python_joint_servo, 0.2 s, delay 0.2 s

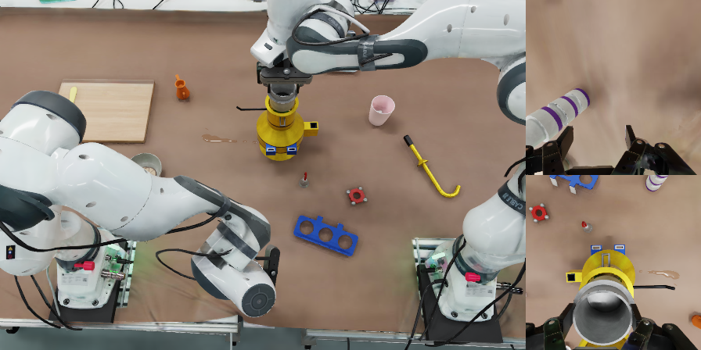R joints 6 27 56 -93 -26 108 -114, 402 -12 284, 0 0 -100, -3 100 0, 70. L joints -83 12 -19 -136 32 120 -34, -2 127 82, 48 25 -84, -88 13 -46, 67. Camera -285 17 1158, 44 2 -90, 3 -100 -1
right.servo_j([0.108, 0.477, 0.974, -1.623, -0.448, 1.883, -1.988])
right.gripper.move(0.070)
left.servo_j([-1.452, 0.217, -0.338, -2.378, 0.557, 2.098, -0.600])
left.gripper.move(0.067)

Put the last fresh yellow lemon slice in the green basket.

right.servo_j([0.105, 0.493, 0.961, -1.686, -0.473, 1.961, -1.967])
right.gripper.move(0.030)
